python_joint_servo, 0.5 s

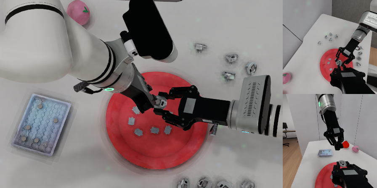R joints 28 96 -138 -57 -27 -44 59, 343 -3 126, 25 90 -35, 96 -27 0, 31. L joints -70 -74 146 97 99 53 -188, 339 29 190, 16 -35 -92, -91 -41 0, 15. Camera 109 38 780, 36 1 -93, 2 -100 0
right.servo_j([0.490, 1.671, -2.400, -0.998, -0.472, -0.771, 1.032])
right.gripper.move(0.031)
left.servo_j([-1.221, -1.294, 2.542, 1.701, 1.735, 0.918, -3.290])
left.gripper.move(0.015)

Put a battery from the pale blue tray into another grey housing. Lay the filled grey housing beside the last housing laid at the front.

right.servo_j([0.439, 1.532, -2.566, -1.371, -0.539, -0.412, 1.201])
right.gripper.move(0.018)
left.servo_j([-1.016, -1.154, 2.570, 1.754, 1.703, 0.840, -3.084])
left.gripper.move(0.014)
